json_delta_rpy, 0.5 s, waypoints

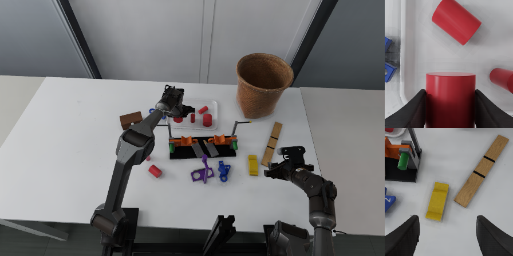R 226 -279 188, 65 15 -75, 20 -98 -2, 59. L 514 118 67, 31 -2 -95, 2 -100 2, 45. Camera -141 24 937, 56 2 -83, 6 -100 2

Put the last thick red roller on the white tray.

{"right": {"position": {"x": 3.5, "y": -0.8, "z": 8.4}, "rotation": {"roll": -0.3, "pitch": -1.4, "yaw": -0.2}}, "left": {"position": {"x": 14.2, "y": 6.6, "z": -2.4}, "rotation": {"roll": 1.5, "pitch": -2.1, "yaw": -1.0}, "grip": 0.00}}
